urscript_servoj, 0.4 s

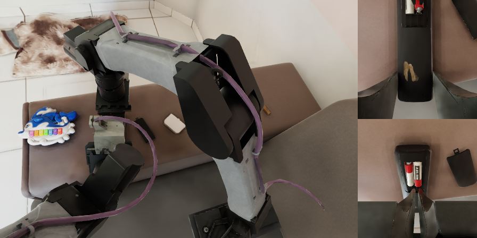R joints 34 126 101 -65 0 46, 316 11 48, 0 -1 -100, -21 -98 1, 4. L joints -55 83 24 8 -30 -31, 223 35 19, 72 -16 -67, -22 -98 0, 46. Camera 55 1 586, 38 -26 -89, -29 -95 16
servoj([0.5909, 2.2055, 1.7565, -1.1295, 0.0062, 0.8043]) # right
rq_move(245) # right
servoj([-0.9530, 1.4438, 0.4238, 0.1320, -0.5174, -0.5483]) # left
rq_move(119) # left

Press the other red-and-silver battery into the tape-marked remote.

servoj([0.5836, 2.2505, 1.7250, -1.0913, 0.0196, 0.7973]) # right
rq_move(244) # right
servoj([-0.9543, 1.4479, 0.4172, 0.1454, -0.5073, -0.5471]) # left
rq_move(254) # left
